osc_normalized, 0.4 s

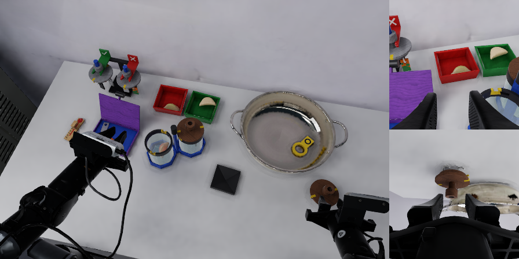R 264 -310 87, 75 -2 -67, -2 100 -6, 38. L 291 234 197, 91 -20 -35, -22 -98 -1, 23. Camera 22 -10 796, 47 10 -88, 20 -98 0

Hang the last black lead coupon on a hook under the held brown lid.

[0.007, 0.002, 0.016, 0.011, -0.017, -0.019, 0.23, 0.000, 0.000, 0.000, 0.000, 0.000, 0.000, 0.52]
